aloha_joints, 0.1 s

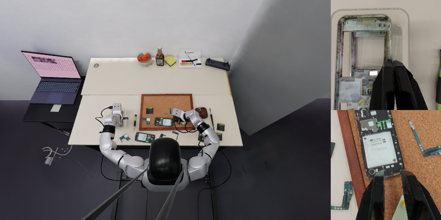R joints -64 -46 51 14 31 36 52, 339 -55 63, 16 62 -76, 97 -25 0, 19. L joints -60 69 -45 30 -89 57 13, 361 318 68, 51 9 -86, 11 -99 -4, 1. Camera -46 -2 1002, 44 1 -90, 1 -100 -1
[-1.041, 1.203, -0.781, 0.518, -1.547, 1.003, 0.220, 0.01, -1.118, -0.795, 0.889, 0.236, 0.543, 0.628, 0.900, 0.23]

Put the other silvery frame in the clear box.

[-1.025, 1.155, -0.810, 0.576, -1.488, 0.938, 0.184, 0.00, -1.118, -0.795, 0.889, 0.236, 0.543, 0.628, 0.900, 0.25]
